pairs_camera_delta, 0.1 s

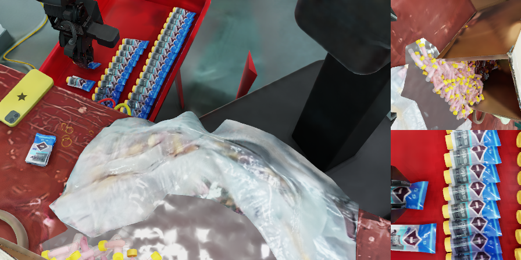R -322 -202 1198, 0 49 87, -33 82 -46, 20. L 322 247 489, -79 46 40, -25 -85 46, 105. Camera 802, 0 -49 -87

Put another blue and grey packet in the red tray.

R: position x=+1 y=+0 z=+2 rotation rx=+0.2 ry=+0.0 rz=-0.1 grip=-12
